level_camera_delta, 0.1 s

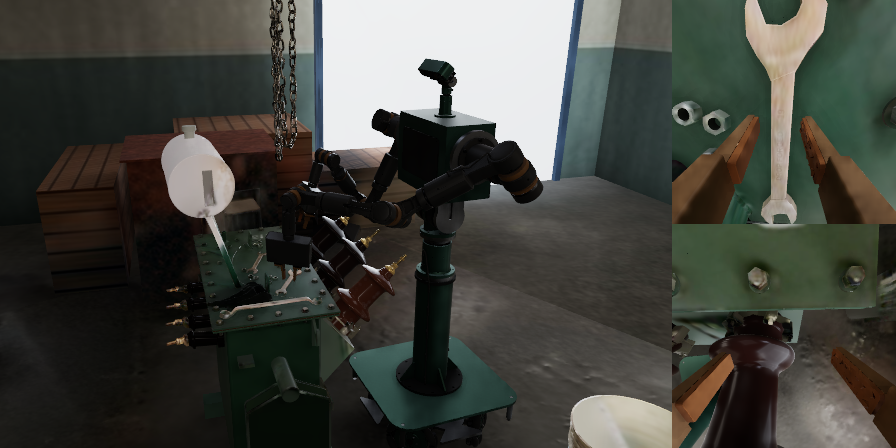R -133 795 2201, -27 96 -9, -31 0 95, 72. L -152 819 1750, -3 98 19, 97 7 -21, 28. Camera 838, 0 34 94, 100 0 0

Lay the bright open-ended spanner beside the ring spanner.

R499499502 L500502500499500501501
